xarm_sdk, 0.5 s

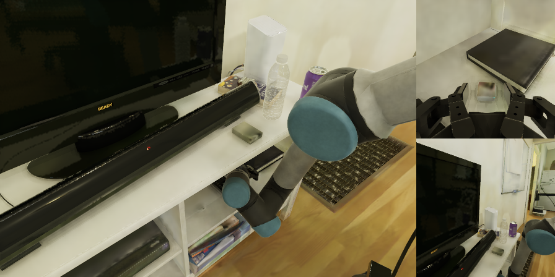R 567 65 38, 52 -67 -53, -78 -62 0, 52. Camera 123 615 768, 57 -51 -64, -66 -75 1
arm.set_servo_cartesian([566.6, 64.5, 37.6, 179.7, -58.0, -51.4])
arm.set_gripper_position(520)

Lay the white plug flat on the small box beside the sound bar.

arm.set_servo_cartesian([575.1, 54.1, 23.6, 179.8, -57.8, -51.6])
arm.set_gripper_position(410)
